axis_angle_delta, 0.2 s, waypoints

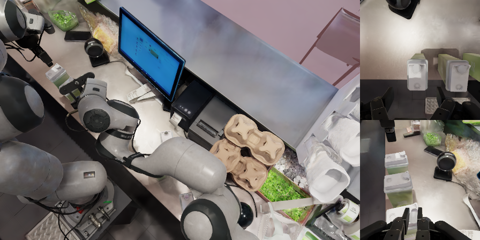R 258 559 254, 19 72 -67, 97 -24 2, 17. L 238 791 277, 0 0 -100, 0 -100 0, 71. Camera 155 -29 1106, 28 26 -92, 67 -74 0

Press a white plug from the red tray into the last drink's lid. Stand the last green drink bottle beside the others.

right position: 0.5 2.4 -2.0; rotation: -0.10 0.16 0.98 1.1; gripper: 0.0
left position: 0.0 0.0 0.0; rotation: 0.17 -0.92 -0.35 0.1; gripper: 7.1
